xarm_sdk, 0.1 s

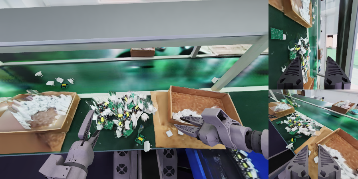R 387 -145 137, 45 45 -77, 71 -71 0, 44. L 365 263 182, 93 0 -38, 38 1 93, 119. Camera 212 67 646, 60 3 -80, 2 -100 -2
right.set_servo_cartesian([386.5, -144.8, 137.2, 179.7, -39.6, 45.3])
right.set_gripper_position(311)
left.set_servo_cartesian([365.5, 262.7, 181.9, 112.1, 0.5, 90.3])
left.set_gripper_position(843)

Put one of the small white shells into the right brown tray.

right.set_servo_cartesian([357.4, -137.9, 112.1, 180.0, -40.0, 39.6])
right.set_gripper_position(398)
